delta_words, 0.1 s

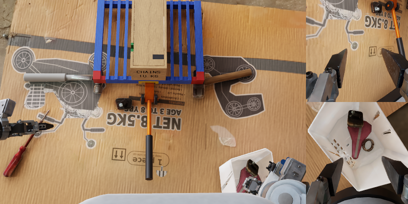R 285 1038 17, 6 99 10, 87 0 -50, 57. L -306 1032 190, 58 79 20, 81 -59 -1, 49. Camera 1219, 0 97 25, 100 0 0

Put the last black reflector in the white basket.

R left 30 up 11 away 25 tipaway 1 cw 3 tipleft 3 open 2 L right 0 close 1
